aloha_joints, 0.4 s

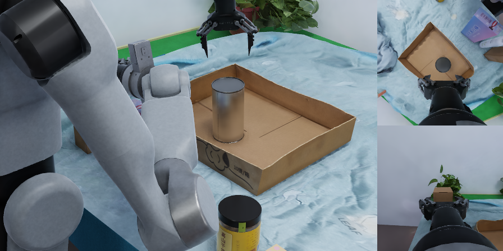R joints -46 70 -23 104 22 -18 -38, 314 231 232, 0 99 -17, 100 0 0, 95. L joints 142 74 -87 -65 -21 1 69, 616 73 225, 12 1 -99, -72 69 -8, 102. Camera -332 -904 809, 56 66 -50, 77 -64 0
[2.477, 1.299, -1.522, -1.129, -0.370, 0.023, 1.199, 1.00, -0.809, 1.218, -0.400, 1.817, 0.375, -0.312, -0.671, 0.94]

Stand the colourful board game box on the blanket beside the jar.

[2.477, 1.299, -1.522, -1.129, -0.370, 0.023, 1.199, 1.00, -0.762, 0.970, -0.267, 1.852, 0.464, -0.237, -0.958, 0.88]
